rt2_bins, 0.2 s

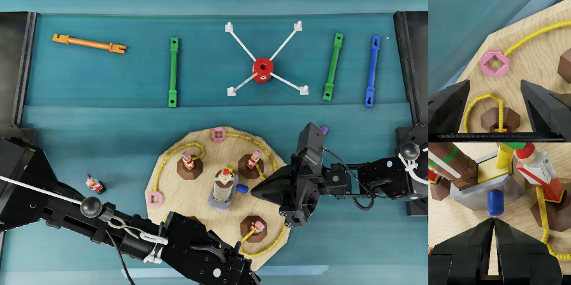R -46 -76 43, 0 86 -50, 81 -30 -51, 0. L -186 -9 54, 1 0 -100, 70 71 1, 46. Camera -160 12 775, 28 -1 -96, 0 -100 1

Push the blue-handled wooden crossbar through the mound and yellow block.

0 130 133 128 128 128 128 255 128 128 128 128 128 128 86
